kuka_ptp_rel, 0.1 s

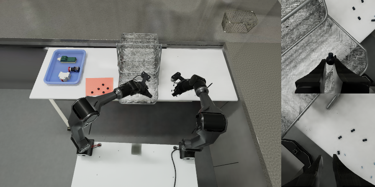R joints -2 89 -59 23 50 -57, 338 -243 127, 30 28 -91, 67 -75 0, 17. L joints -48 107 -78 12 32 -16, 337 -45 129, 46 -33 -82, -64 -76 -5, 14. Camera -161 -27 978, 48 1 -88, 3 -100 0

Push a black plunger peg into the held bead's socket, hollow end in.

R: PTP_REL {A1 -1.90, A2 4.86, A3 -4.33, A4 -4.11, A5 3.71, A6 -1.70}
R: GRIP(16.1)
L: PTP_REL {A1 1.04, A2 3.76, A3 -6.06, A4 -3.59, A5 6.46, A6 4.33}
L: GRIP(0.0)
